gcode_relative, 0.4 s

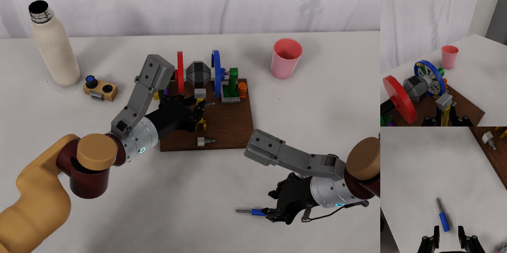R 425 -124 53, 18 38 -91, 88 -47 -3, 29. L 616 -1 115, 63 -68 -37, -72 -69 4, 13. Camera 172 42 774, 51 -3 -86, -6 -100 0

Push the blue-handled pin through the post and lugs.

T1 G91 G1 X-3.9 Y-1.5 Z-5.8 A-0.7 B-0.6 C13.6 S29.7
T2 G91 G1 X0.0 Y0.0 Z0.0 A0.0 B0.0 C0.0 S0.0
